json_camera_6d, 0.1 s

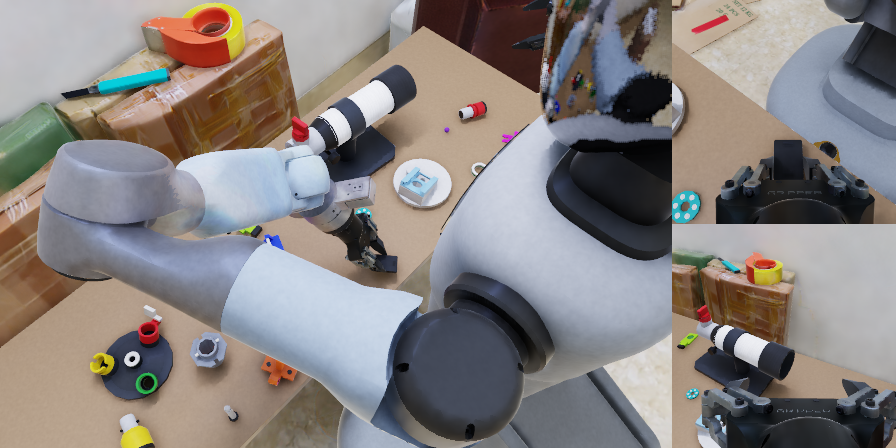R 323 -350 957, -77 6 64, 33 -81 48, 103. L 90 71 1027, 50 47 72, -9 86 -50, 34. Camera 1415, 0 -51 -86
{"right": {"position": [0.323, -0.350, 0.957], "rotation": [-0.546, -0.579, -0.605, 0.333, -0.813, 0.477], "gripper": 0.103}, "left": {"position": [0.090, 0.071, 1.027], "rotation": [0.861, -0.182, -0.475, -0.093, 0.861, -0.500], "gripper": 0.034}}

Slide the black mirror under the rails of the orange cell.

{"right": {"position": [0.323, -0.350, 0.957], "rotation": [-0.544, -0.580, -0.607, 0.334, -0.813, 0.477], "gripper": 0.103}, "left": {"position": [0.088, 0.061, 1.018], "rotation": [0.856, -0.119, -0.504, -0.137, 0.887, -0.441], "gripper": 0.000}}
